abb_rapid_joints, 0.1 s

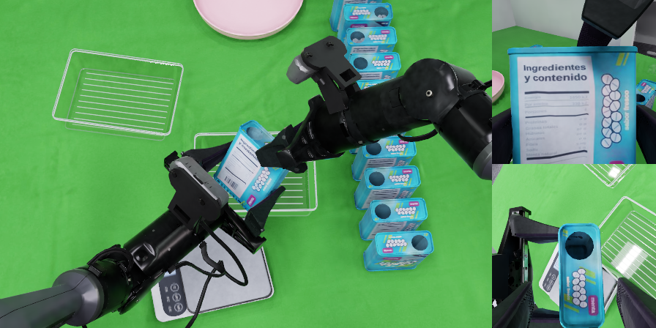R joints 23 96 -77 41 56 -29, 324 -38 253, 13 68 -72, 58 -64 -50, 61. L joints -38 99 -33 13 -51 -5, 316 -4 202, 64 -74 -19, -76 -65 -4, 81. Camera 12 29 948, 38 -3 -92, -8 -100 0
T_ROB_R: MoveAbsJ [23.3,95.7,-76.9,41.4,56.0,-28.6], vmax, fine, tool0;
T_ROB_R: g_MoveTo 60.6;
T_ROB_L: MoveAbsJ [-37.8,99.5,-33.4,13.4,-50.7,-5.0], vmax, fine, tool0;
T_ROB_L: g_MoveTo 80.7;

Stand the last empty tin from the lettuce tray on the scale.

T_ROB_R: MoveAbsJ [26.1,99.2,-75.7,42.6,50.8,-29.5], vmax, fine, tool0;
T_ROB_R: g_MoveTo 59.8;
T_ROB_L: g_MoveTo 74.6;
